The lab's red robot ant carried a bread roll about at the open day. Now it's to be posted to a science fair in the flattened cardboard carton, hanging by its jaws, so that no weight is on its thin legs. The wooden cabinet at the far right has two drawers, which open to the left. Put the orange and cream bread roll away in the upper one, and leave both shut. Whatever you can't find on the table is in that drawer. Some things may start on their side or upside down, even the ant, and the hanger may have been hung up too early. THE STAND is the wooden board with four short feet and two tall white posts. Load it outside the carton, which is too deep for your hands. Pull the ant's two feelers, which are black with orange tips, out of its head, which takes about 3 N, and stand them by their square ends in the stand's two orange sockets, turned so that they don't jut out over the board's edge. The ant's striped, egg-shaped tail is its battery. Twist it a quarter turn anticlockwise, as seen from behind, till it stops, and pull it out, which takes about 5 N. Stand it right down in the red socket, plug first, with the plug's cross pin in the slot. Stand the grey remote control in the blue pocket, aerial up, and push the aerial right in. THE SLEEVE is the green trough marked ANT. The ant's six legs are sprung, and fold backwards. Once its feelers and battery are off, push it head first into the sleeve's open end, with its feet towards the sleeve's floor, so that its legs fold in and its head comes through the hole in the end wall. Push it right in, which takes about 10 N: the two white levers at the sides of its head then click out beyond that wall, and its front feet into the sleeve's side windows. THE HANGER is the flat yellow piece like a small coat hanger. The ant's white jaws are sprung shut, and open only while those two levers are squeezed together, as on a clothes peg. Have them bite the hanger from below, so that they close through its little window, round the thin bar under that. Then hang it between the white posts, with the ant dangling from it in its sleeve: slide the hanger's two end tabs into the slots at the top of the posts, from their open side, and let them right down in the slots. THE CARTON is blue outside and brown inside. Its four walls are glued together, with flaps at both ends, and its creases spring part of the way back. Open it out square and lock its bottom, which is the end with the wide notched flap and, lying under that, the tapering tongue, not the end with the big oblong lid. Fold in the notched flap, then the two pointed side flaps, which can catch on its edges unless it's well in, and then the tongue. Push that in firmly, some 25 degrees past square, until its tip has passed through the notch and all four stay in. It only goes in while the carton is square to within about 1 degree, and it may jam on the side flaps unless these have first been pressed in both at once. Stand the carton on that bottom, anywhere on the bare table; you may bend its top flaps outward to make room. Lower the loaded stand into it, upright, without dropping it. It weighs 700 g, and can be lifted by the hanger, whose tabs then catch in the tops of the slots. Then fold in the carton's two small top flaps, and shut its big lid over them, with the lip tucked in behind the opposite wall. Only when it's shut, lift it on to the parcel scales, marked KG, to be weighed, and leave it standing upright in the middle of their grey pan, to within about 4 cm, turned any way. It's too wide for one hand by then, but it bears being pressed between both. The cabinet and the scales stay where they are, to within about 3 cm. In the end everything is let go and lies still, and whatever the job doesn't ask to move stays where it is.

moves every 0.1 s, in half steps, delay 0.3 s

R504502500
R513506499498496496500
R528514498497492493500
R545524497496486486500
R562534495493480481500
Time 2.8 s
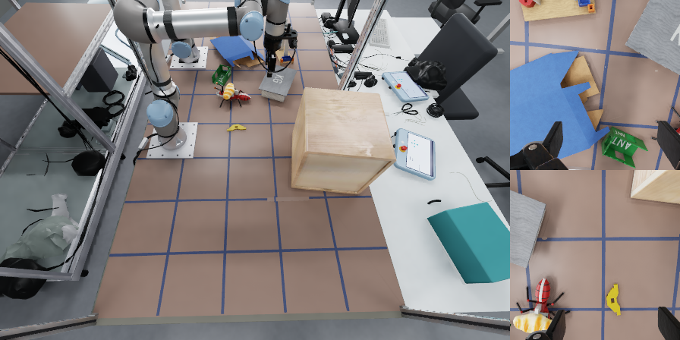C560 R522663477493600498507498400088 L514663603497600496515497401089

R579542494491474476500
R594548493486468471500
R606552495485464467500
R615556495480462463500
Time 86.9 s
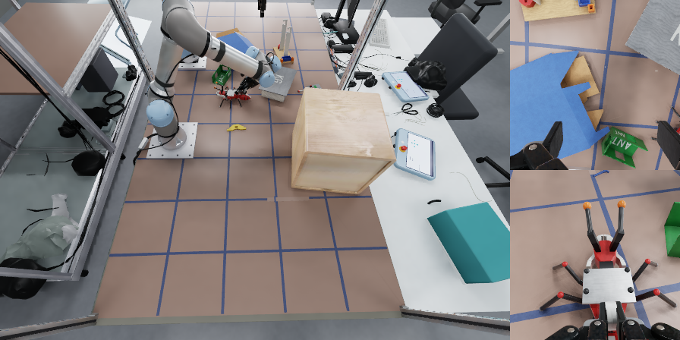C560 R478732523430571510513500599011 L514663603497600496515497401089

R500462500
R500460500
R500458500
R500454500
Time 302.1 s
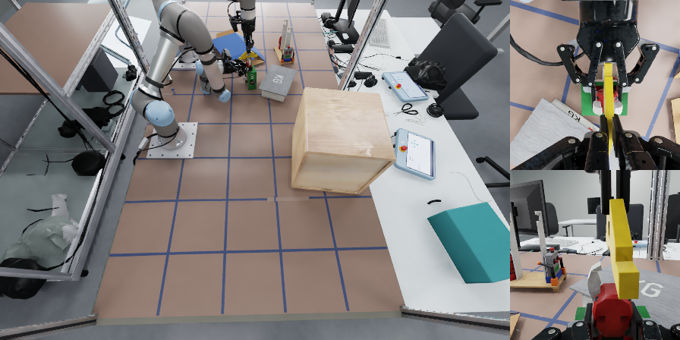C560 R501712558594517531531500405036 L497688556499600500469500595008

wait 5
L502502499
L503502501502500499493
L504504503503498496493
L504504503
L504506505505498496493
L503506505
L503506505505498496493
L502506504
L501504502
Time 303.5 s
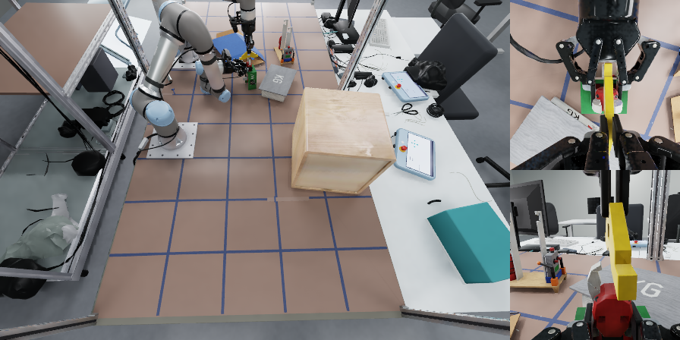C560 R501712558594517531531500405036 L498689556501600501468500595008

hold
hold
hold
hold
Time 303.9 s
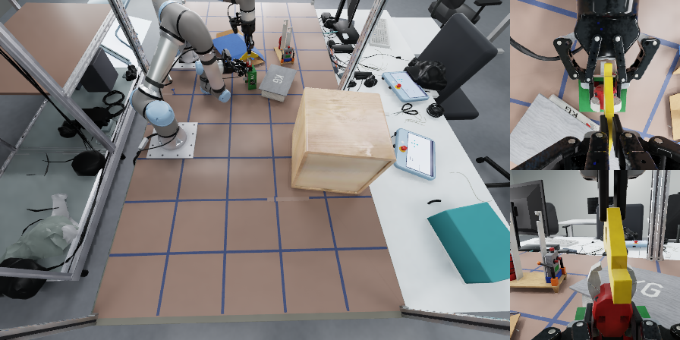C560 R501712558594517531531500405036 L498689557502600502468499595008

L498506501
L498512501
L500514500
L501516502
L501516502
L501516502
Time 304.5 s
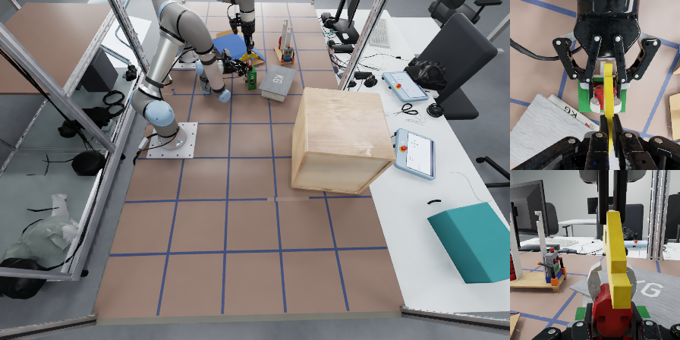C560 R501712558594517531531500405036 L498690557503600503468498595008

L501514502
L501514502
L501512502
L500512500
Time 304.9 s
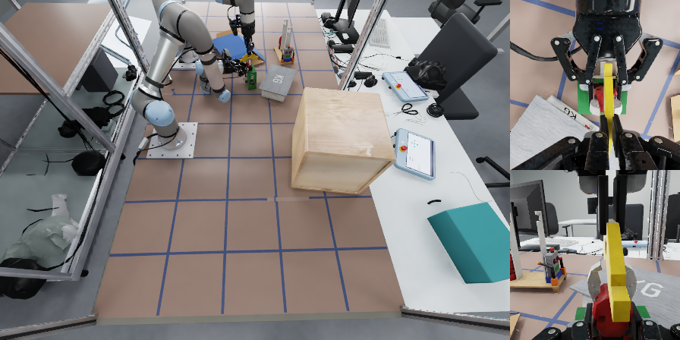C560 R501712558594517531531500405036 L498692557503600503468498595008

L500512500
L502510499
L502510499
L503508501
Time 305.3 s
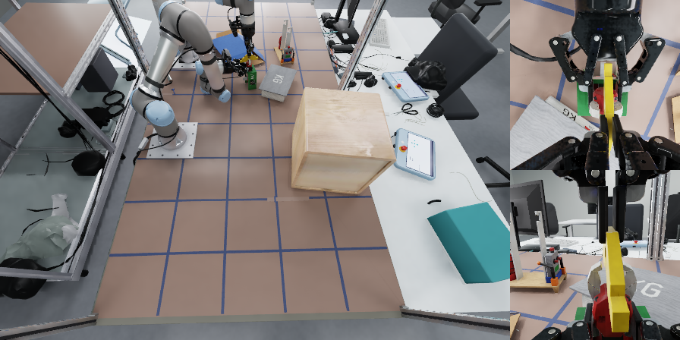C560 R501712558594517531531500405036 L498693557503600503468498595008

L501508502
L501508502
L500508500
L500508500
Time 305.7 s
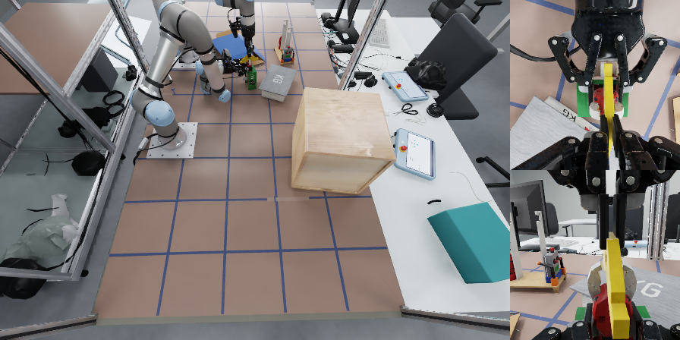C560 R501712558594517531531500405036 L498694557503600503468498595008

L500508500
L500508500
L501508502
L501506502
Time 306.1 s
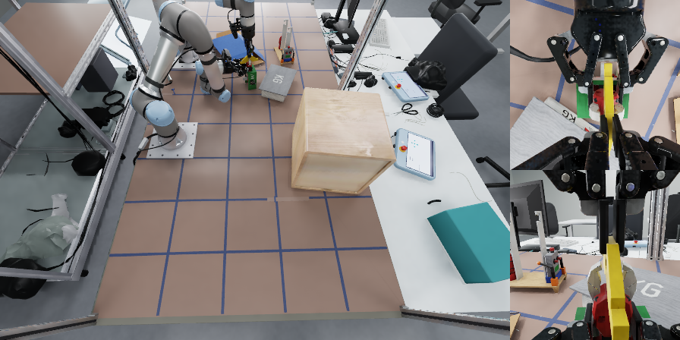C560 R501712558594517531531500405036 L498695557503600503468498595008

L501506502
hold
hold
hold
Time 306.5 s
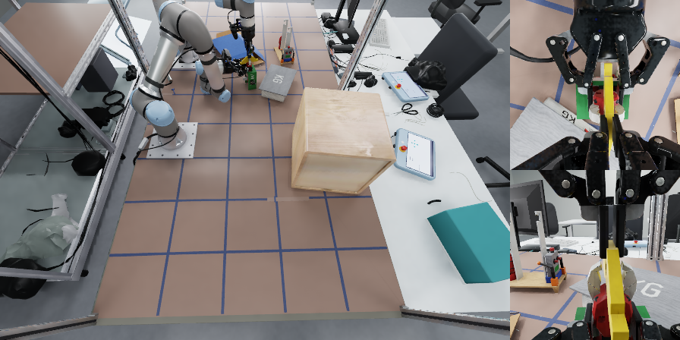C560 R501712558594517531531500405036 L498696557503600503468498595008

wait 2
R500500500500500500537
R500500500500500500537
R500500500500500500537
R500500500500500500537
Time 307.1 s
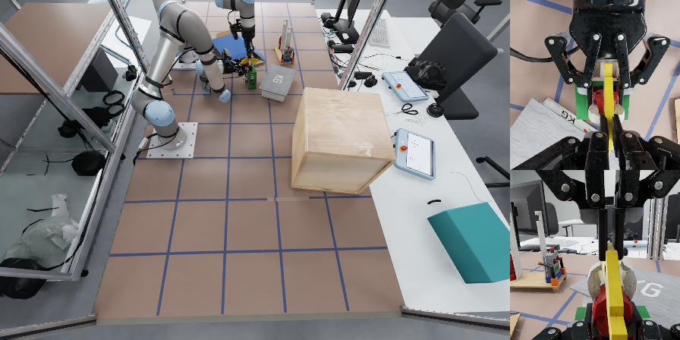C560 R501712558594517531531500405036 L498697557503600503468498595008

R500500500500500500532
R500500500500500500516
hold
hold
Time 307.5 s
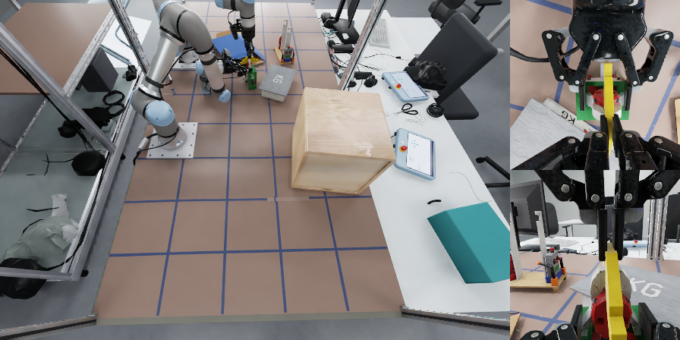C560 R501712558594517531531500405065 L498697557502600503468498595008

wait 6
R489496496
R479494492
R473492490
R466490489
R466488489
R466490489
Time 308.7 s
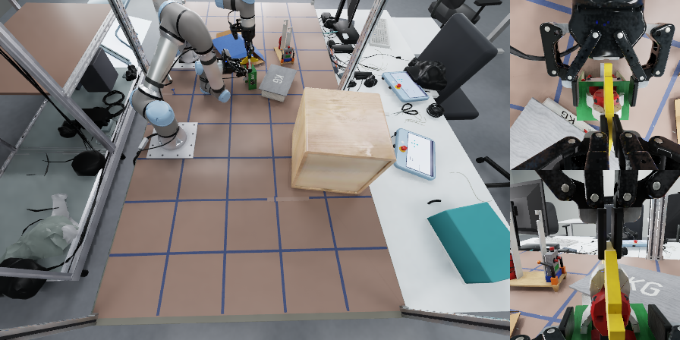C560 R500712557594517531531499405073 L498697557502600503468498595008

R470490492
R472490491
R474492492
R477492493
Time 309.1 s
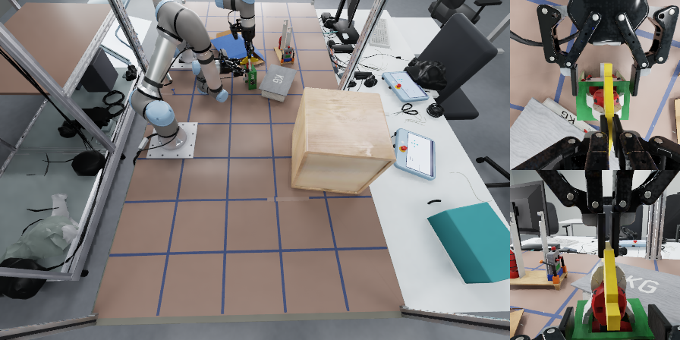C560 R497711556594517531531499405073 L498697557502600503468498595008

R480492494
R481492493
R482492495
R485494496
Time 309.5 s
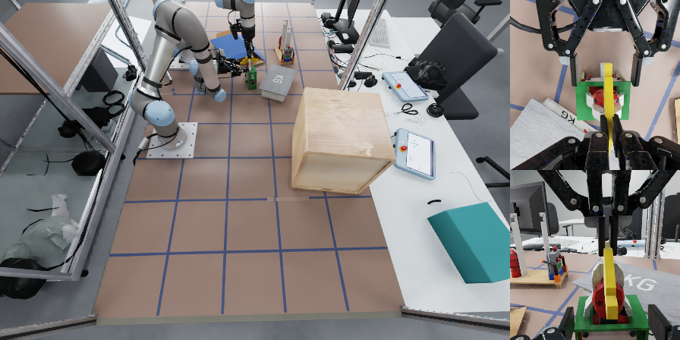C560 R494710555594517531531499405073 L498697557502600503468498595008

R487494495
R488494497
R489496496
R489496496
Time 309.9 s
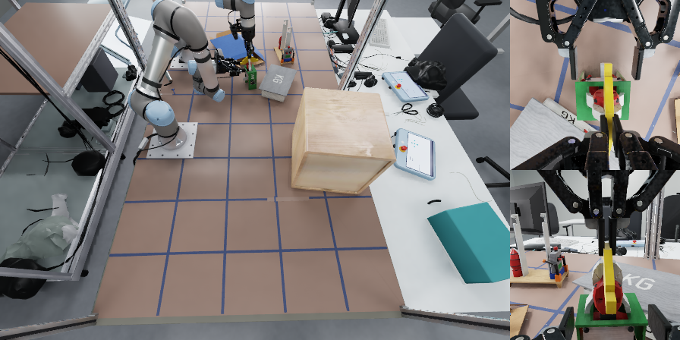C560 R491709554594517531531499405073 L498697557502600503468498595008

R490496498
R490496498
R492496497
R492496497
